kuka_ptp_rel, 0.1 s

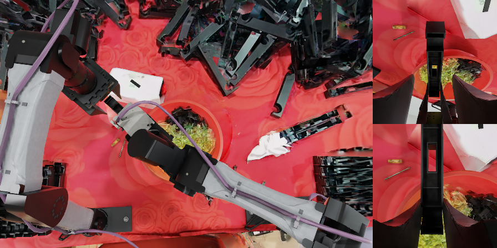R joints 62 97 69 -14 13 11, 242 106 131, 54 54 -65, 71 -71 1, 26. L joints -10 108 109 -89 0 -56, 323 191 186, 2 -1 -100, 72 -69 2, 51. Camera 148 1 784, 18 -1 -98, -5 -100 0

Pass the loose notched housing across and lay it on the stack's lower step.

R: PTP_REL {A1 -0.04, A2 -0.05, A3 -0.10, A4 0.22, A5 -0.09, A6 0.04}
R: GRIP(0.0)
L: PTP_REL {A1 0.06, A2 -0.11, A3 0.39, A4 -0.10, A5 -0.22, A6 -0.04}
L: GRIP(52.4)
